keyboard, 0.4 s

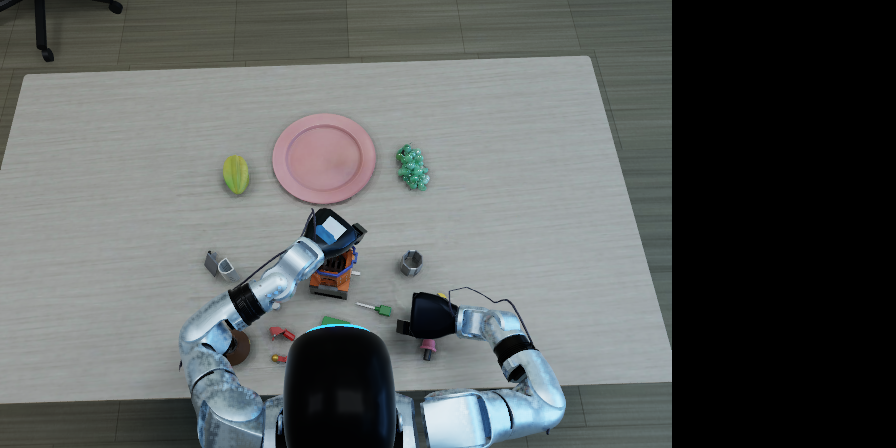R 161 1045 210, 2 99 -13, -99 1 -12, 21, tips -51 68 119, -49 96 126, -62 41 42. L -15 929 320, -3 100 -1, 82 2 57, 84, tips 12 36 133, 15 133 131, 45 43 58. Camera 1082, -1 92 38, 100 1 0

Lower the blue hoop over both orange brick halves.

R> z7 thumb 0 -1 0 L> f5 l1 x43
